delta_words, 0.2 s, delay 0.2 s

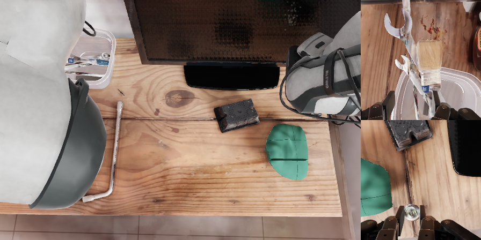R 329 769 304, 1 100 -1, 14 0 99, 24. L -309 700 436, -27 93 -24, -9 22 97, 54. Camera 884, 0 95 31, 100 0 0

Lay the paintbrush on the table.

R right 0 tipaway 0 close 24 L left 6 down 2 away 15 tipaway 1 ccw 5 tipright 1 close 1
